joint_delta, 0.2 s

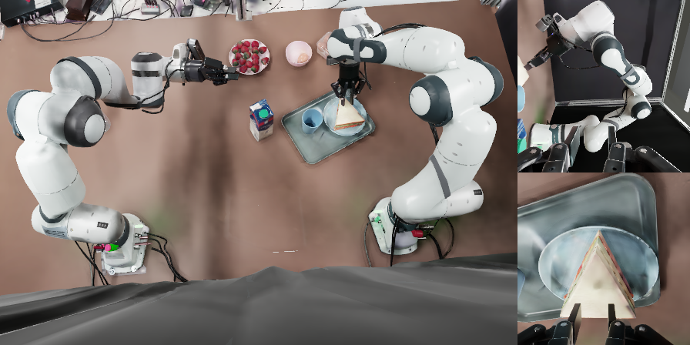R joints 2 29 13 -105 -2 100 7, 455 -386 106, -57 -8 -82, 15 -99 0, 31. L joints -13 28 -9 -113 -98 91 51, 480 56 316, -23 -96 15, 4 15 99, 35. Camera -143 3 1304, 26 -1 -97, -6 -100 -1

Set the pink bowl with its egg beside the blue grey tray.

R511514504561505453515489 L500500500500500500500499
